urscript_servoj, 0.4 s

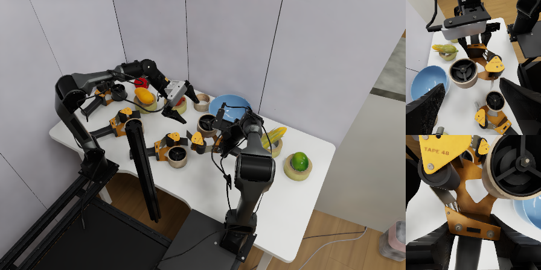R joints 21 85 -57 27 55 -91, 255 -118 182, 6 45 -89, 98 12 14, 55. L joints -30 84 -71 -40 57 80, 259 26 291, 12 -70 -71, -99 0 -16, 96. Camera -435 -399 1144, 56 30 -77, 48 -88 1
servoj([0.3718, 1.4795, -0.9975, 0.4725, 0.9592, -1.5948]) # right
rq_move(115) # right
servoj([-0.5150, 1.4629, -1.2440, -0.7037, 0.9887, 1.4023]) # left
rq_move(9) # left

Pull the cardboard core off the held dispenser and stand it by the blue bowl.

servoj([0.4734, 1.5237, -1.0694, 0.5139, 0.9219, -1.6374]) # right
rq_move(179) # right
servoj([-0.5143, 1.4790, -1.2430, -0.7145, 0.9675, 1.4047]) # left
rq_move(6) # left
